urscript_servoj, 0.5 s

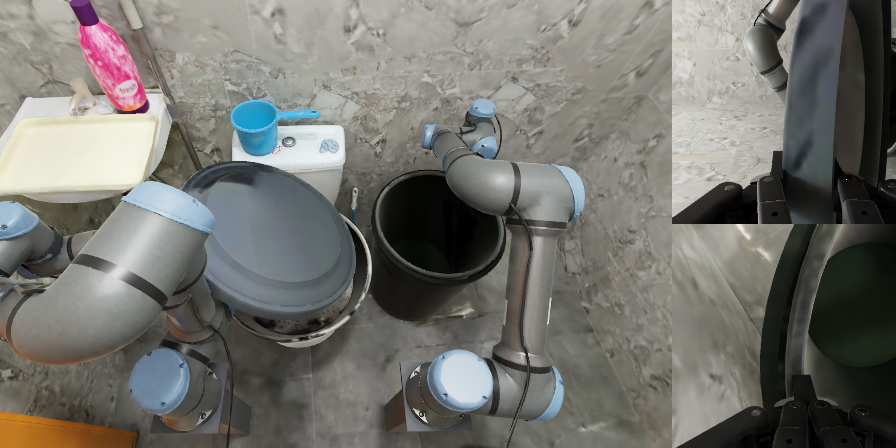R joints -95 -145 -64 -61 90 108, 776 -511 571, 0 0 -100, -91 41 0, 0. L joints -19 -81 -124 -155 56 -91, 293 281 932, 27 -96 0, 0 0 -100, 28. Camera -144 -29 1620, 55 -3 -84, -1 -100 2
servoj([-1.6640, -2.5241, -1.1173, -1.0696, 1.5728, 1.8821]) # right
rq_move(255) # right
servoj([-0.3313, -1.4181, -2.1573, -2.7137, 0.9735, -1.5873]) # left
rq_move(173) # left

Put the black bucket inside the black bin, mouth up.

servoj([-1.6632, -2.5204, -1.1117, -1.0832, 1.5730, 1.8832]) # right
rq_move(150) # right
rq_move(254) # left
